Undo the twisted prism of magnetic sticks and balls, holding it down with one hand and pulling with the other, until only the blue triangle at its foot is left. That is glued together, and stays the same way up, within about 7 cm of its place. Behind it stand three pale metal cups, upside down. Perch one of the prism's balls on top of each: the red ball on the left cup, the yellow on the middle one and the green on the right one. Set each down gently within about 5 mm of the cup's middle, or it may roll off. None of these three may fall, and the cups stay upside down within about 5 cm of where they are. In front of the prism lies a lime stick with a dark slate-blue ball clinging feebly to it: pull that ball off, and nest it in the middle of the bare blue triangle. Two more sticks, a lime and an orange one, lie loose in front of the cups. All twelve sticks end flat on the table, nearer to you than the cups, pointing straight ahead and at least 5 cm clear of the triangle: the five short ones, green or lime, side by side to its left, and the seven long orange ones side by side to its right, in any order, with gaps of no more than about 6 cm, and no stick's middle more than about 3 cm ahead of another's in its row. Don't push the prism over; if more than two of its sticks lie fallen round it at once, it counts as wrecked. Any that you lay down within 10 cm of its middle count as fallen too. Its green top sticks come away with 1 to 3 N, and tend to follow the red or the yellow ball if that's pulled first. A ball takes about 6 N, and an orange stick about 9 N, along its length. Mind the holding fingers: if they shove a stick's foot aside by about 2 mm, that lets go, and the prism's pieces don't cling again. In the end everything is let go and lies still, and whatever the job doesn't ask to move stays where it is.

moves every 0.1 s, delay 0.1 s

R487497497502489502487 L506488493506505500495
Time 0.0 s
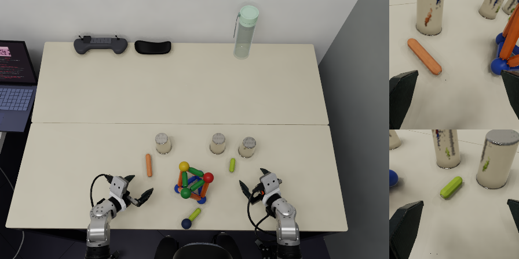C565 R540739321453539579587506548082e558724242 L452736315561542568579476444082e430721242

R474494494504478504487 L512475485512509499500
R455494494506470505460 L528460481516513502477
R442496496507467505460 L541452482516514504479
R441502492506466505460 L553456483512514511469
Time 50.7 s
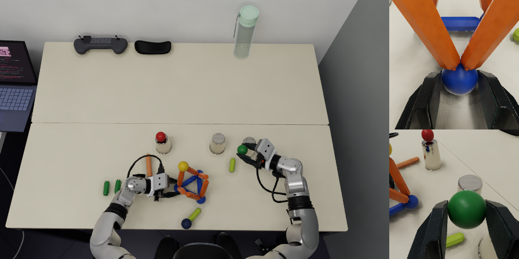C565 R533723339420534550553500585033e565704270 L481751313587548506507501400034e433713269

R536516521494514492490
R517512512496508495490
R509505506498504497490
R504500503
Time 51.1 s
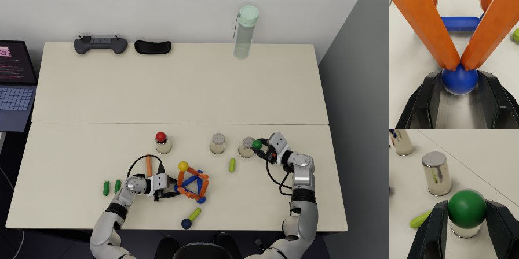C565 R544728344430543557564502577033e563702274 L481751313587548506507501400034e433713269

R502498502
R501497502
R501496502
R501497502
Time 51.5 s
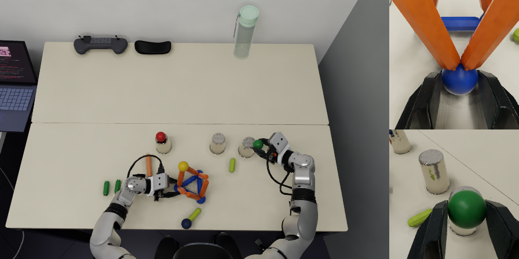C565 R545728345430543557564502577033e563702275 L481751313587548506507501400034e433713269

R501498501
hold
hold
hold
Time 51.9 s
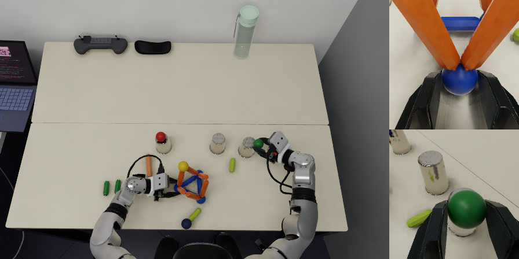C565 R545727345430544557564501577033e562701276 L481751313587548506507501400034e433713269

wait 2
R491500509
R482500517
R484504516
R492509508
R499511503
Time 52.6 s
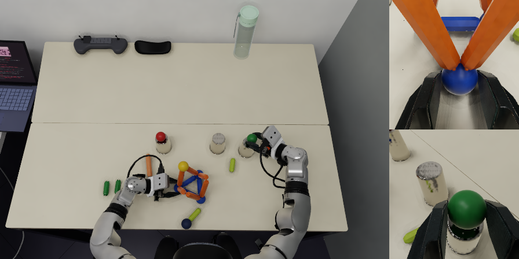C565 R540727349430543557564501577033e559701280 L481751313587548506507501400034e433713269

R498509502
R498508501
R498508500
R498507500
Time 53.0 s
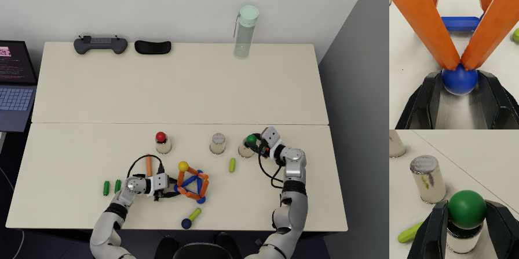C565 R540730350431544558565501576033e557701281 L481751313587548506507501400034e433713269

R498506500
R498504500
R498501500
R498501500
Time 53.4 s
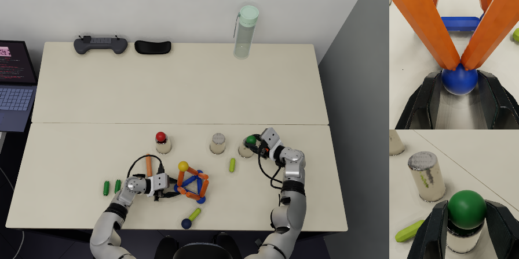C565 R540732350431543558565501576033e556702281 L481751313587548506507501400034e433713269

R498501500
R498501500
R498501499
R498501499
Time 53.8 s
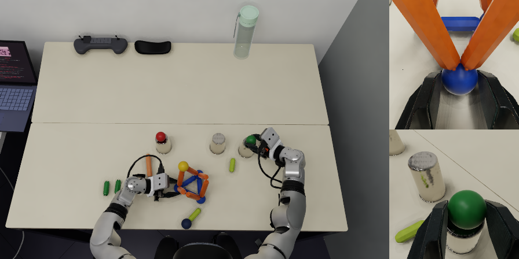C565 R540732350431543558564501577033e556702281 L481751313587548506507501400034e433713269

hold
hold
hold
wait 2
R501501500500501500518
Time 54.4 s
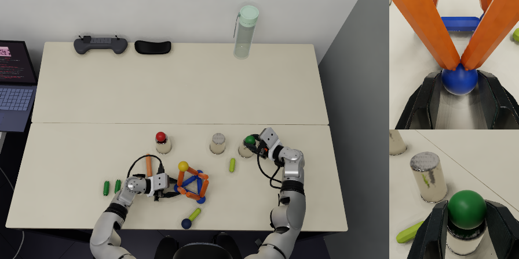C565 R539732350430544557564501577033e556702281 L481751313587548506507501400034e433713269

R501501500500501500518
R501501500500501500516
R500497501
R500497501
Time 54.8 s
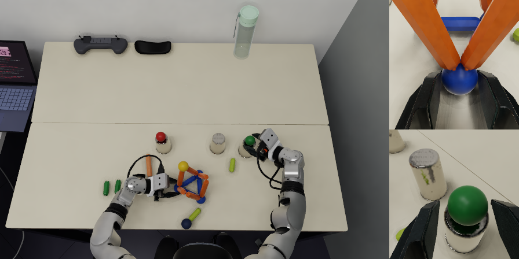C565 R540733350431544557564501577050e556702281 L481751313587548506507501400034e433713269

hold
hold
R502498499
R504497497
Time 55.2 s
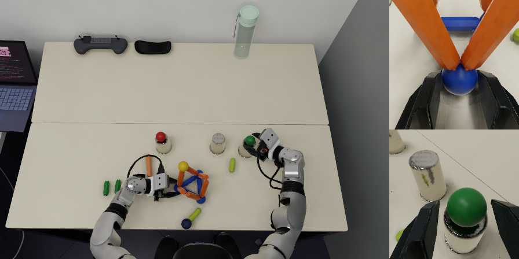C565 R540732350431544558564500577050e557702280 L481751313587548506507501400034e433713269

R508493494
R511490491
R513478485
R512468480
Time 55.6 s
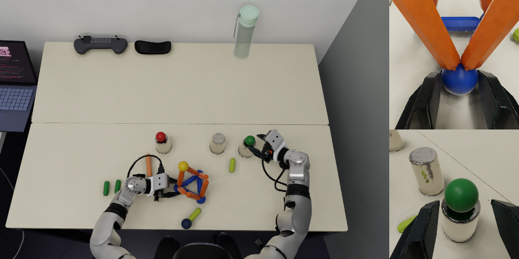C565 R544730347432545558565500576050e560701278 L481751313587548506507501400034e433713269

R490455479498490497500
R466449481495482495500
R446457482493476492500
R441469482492475490500
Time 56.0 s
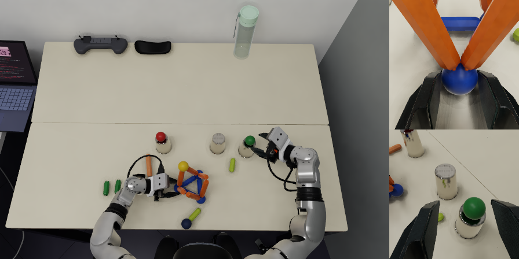C565 R540714341427549548555499584050e565695275 L481751313587548506507501400034e433713269

R438484480492474487500
R437492478493474485500
R438503474495473483500
R440510471497472482500
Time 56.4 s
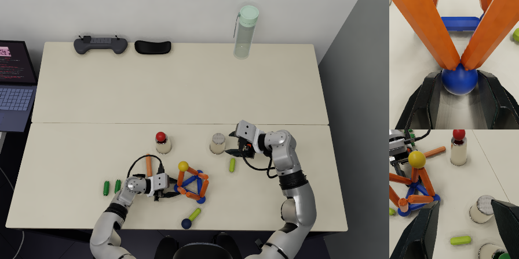C565 R516706335423561519524500597050e558687283 L481751313587548506507501400034e433713269

R445520472498474484500
R449527475500476485500
R461527484501486491500
R471523492502493495500
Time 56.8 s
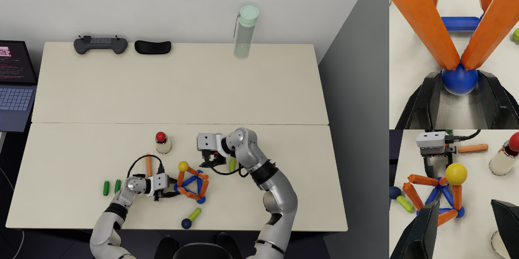C565 R496713326433574494493502600050e548686290 L481751313587548506507501400034e433713269

R486512499
R493506501
R499501502
R499500502
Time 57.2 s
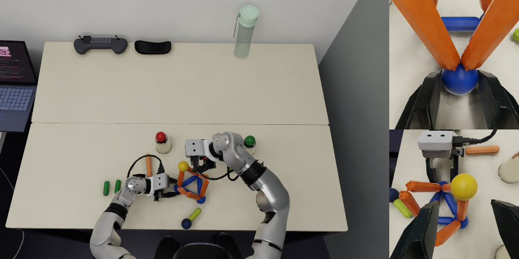C565 R491717324436576492489502599050e544688291 L481751313587548506507501400034e433713269

hold
hold
hold
hold
hold
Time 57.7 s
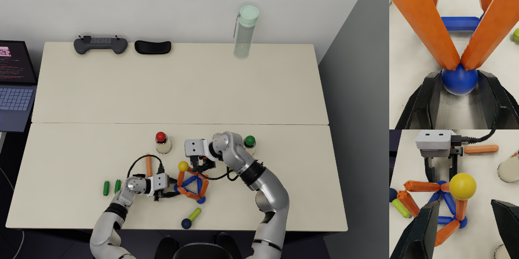C565 R491717325436576492489501599050e544688291 L481751313587548506507501400034e433713269

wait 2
R491511498
R483522497
R481526496
R485522498
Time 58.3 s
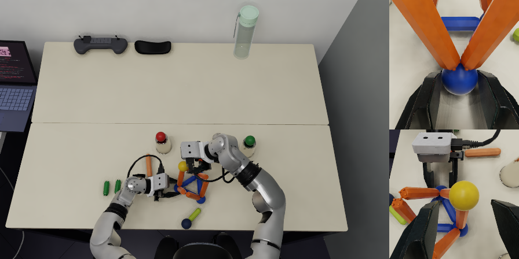C565 R488720324435576492489501599050e542690291 L481751313587548506507501400034e433713269

R492514500
R497508500
R500504500501500499495
R500503499500500499495
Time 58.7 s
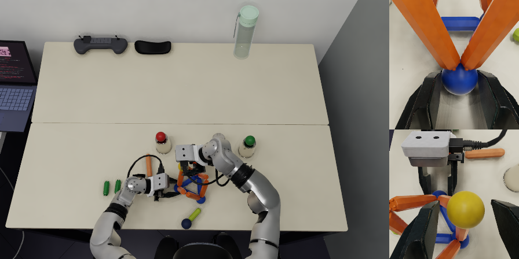C565 R484725324436576493490501599050e539692292 L481751313587548506507501400034e433713269

R500503499
R500502498
R500502499
R501502499
R500501499500500500460
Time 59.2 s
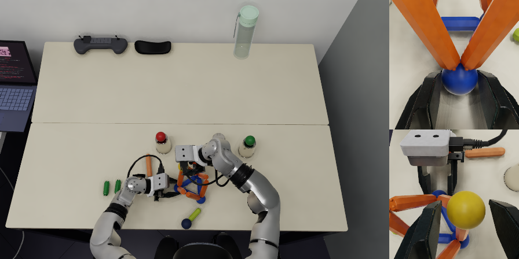C565 R484726324436577493490500599046e539693292 L481751313587548506507501400034e433713269

R500501500500500500460
R500500500500500500468
R500500500500500500468
R500500500500500500468
R500500500495502507490
R500499499490504514490
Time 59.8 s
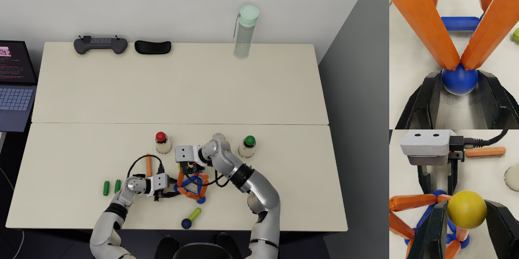C565 R484726324436576493490500599033e540693291 L481751313587548506507501400034e433713269

R499499499485506521490
R499499499483506523490
R500500499482506522490
R500500499483506521490
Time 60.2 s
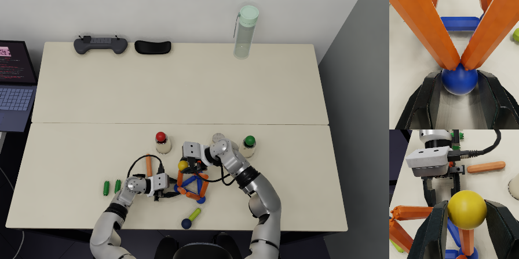C565 R483725324421561489493510599033e541698290 L481751313587548506507501400034e433713269

R500500498484506520490
R500500498484505519490
R500498499489503512490
R499495500494502505490
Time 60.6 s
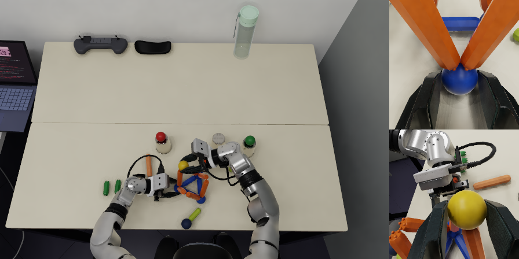C565 R483725324407535486495527596033e541703288 L481751313587548506507500400034e433713269

R498485502
R497475503
R497476503
R496481501501499504490 L499501498
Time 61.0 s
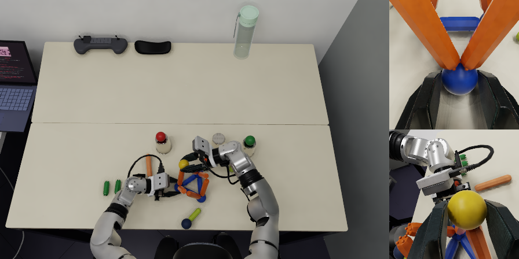C565 R483722325407534486497531595033e541702288 L482751314587548508509501400034e433713269

R498494499 L499501498
R498495499 L499501498
R498496499 L499501498
R498496499 L499501499
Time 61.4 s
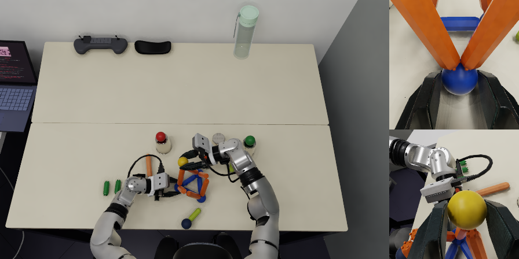C565 R483719325406532486497531595033e541701289 L481751314587548508508501400034e433713269

R498496499
R499497499 L499501499
R499498500
hold
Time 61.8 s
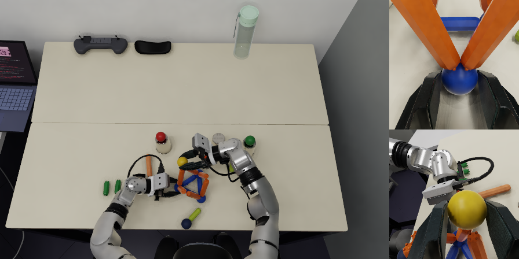C565 R482719325406531486496531595033e541701289 L481751314587548507508501400034e433713269

hold
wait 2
R514501508503505496490
R528501515505510493490
R543505527508515490490
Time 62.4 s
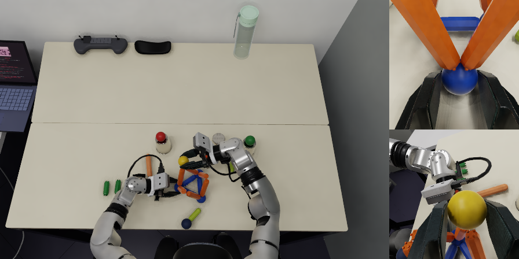C565 R483718325406532487497530595033e542701289 L481751314587548507508501400034e433713269

R548510534508518489490
R554514538509519488490
R558515539509520488490
R557515537509520488490
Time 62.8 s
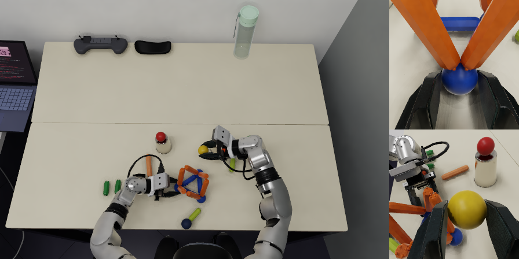C565 R501720337411544511521519596033e549698287 L481751314587548507508501400034e433713269

R555515534509521487490
R541515529508519488490
R527516524507517489490
R514513514504510493490
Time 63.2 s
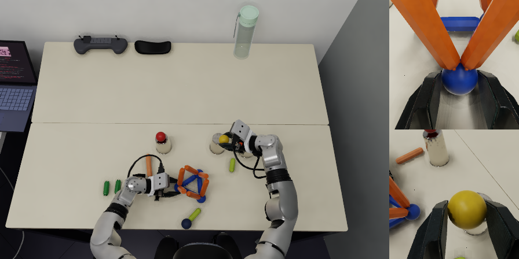C565 R517724347423553535544505590033e552697286 L481751314587548507508501400034e433713269

R507508505502505496490
R504505501
R504504500
R505503500
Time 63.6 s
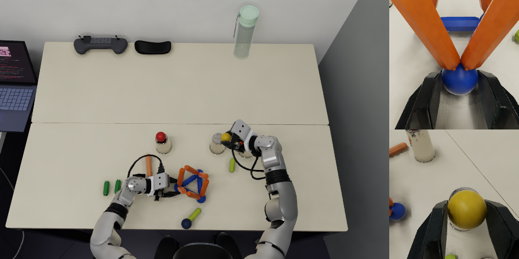C565 R518726350426554540549501587033e552698286 L481751314587548507508501400034e433713269

R505504500
R504503500
R503501500
hold
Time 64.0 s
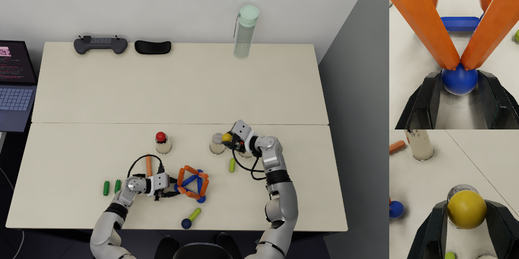C565 R519727350427555541550501587033e552698285 L481751314587548507508501400034e433713269

hold
hold
hold
R489502507
R478503513
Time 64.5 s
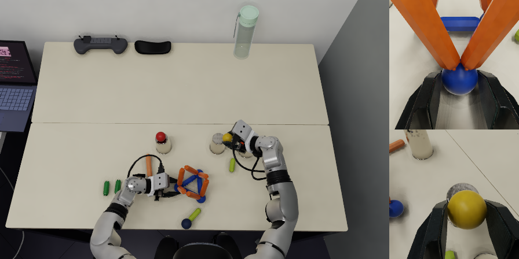C565 R519727350428555541550501587033e551698286 L481751314587548507508501400034e433713269

R479506512
R490507508
R498509503
R497507502
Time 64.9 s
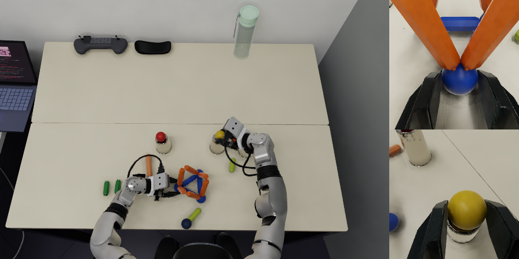C565 R514729353428555541551502586033e545697289 L481751314587548507508501400034e433713269

R498506501
R498508500
R497505500
R497505499
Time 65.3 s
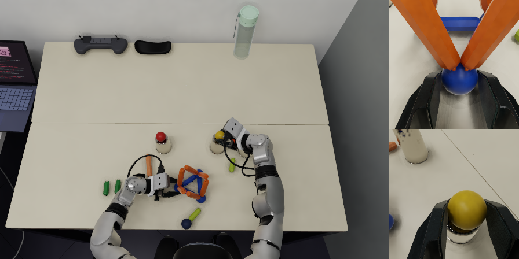C565 R514731354428555542551501586033e544698289 L481751314587548507508501400034e433713269

R498504499
R498503499
R498503499
R497502499
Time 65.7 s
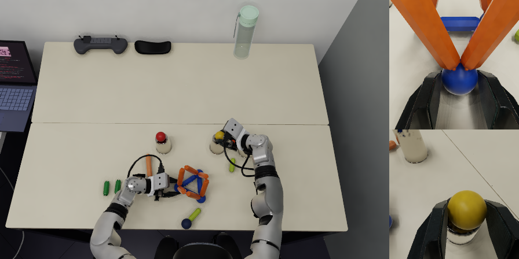C565 R514732354428555542551500586033e543698289 L481751314587548507508501400034e433713269

R497502499
R497502498
R498502499
R498502498
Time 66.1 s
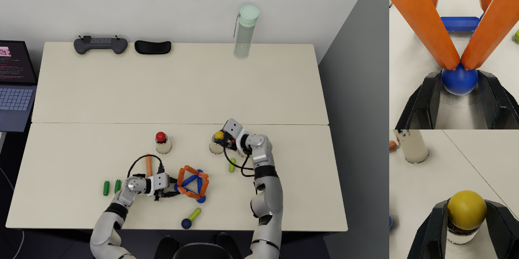C565 R514732354428555542550500586033e543698290 L481751314587548507508501400034e433713269

R501502499
hold
R501501500
hold
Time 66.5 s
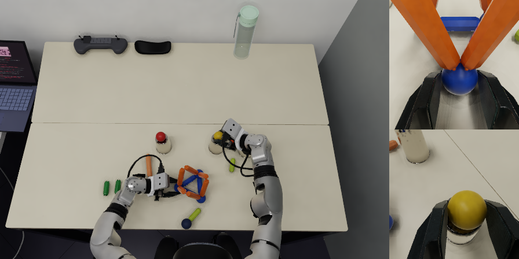C565 R513732354428555542550500587033e543698290 L481751314587548507508501400034e433713269

R501501500
hold
hold
R501501500499500500518
R501501500499500500518
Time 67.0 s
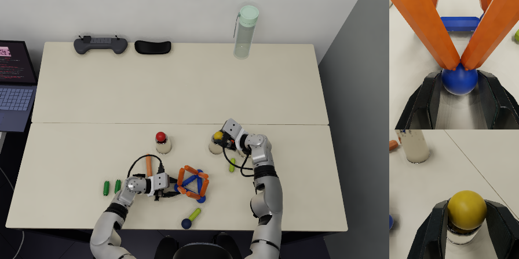C565 R513732354428555541550500587034e543698290 L481751314587548507508501400034e433713269

R501501500499500500516
R497495501
R497495501
R497495501
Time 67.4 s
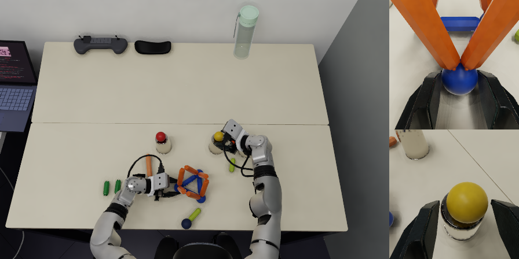C565 R514734353428557541551502586050e542698290 L481751314587548507508501400034e433713269

R499495502
R502495500
R505495499
R508492495
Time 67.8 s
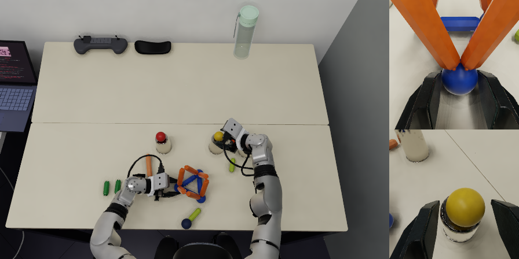C565 R514732353428556541550501587050e543697290 L481751314587548507508501400034e433713269

R512491493
R514481482501500499500
R511472472502499498500
R500467453503497497493
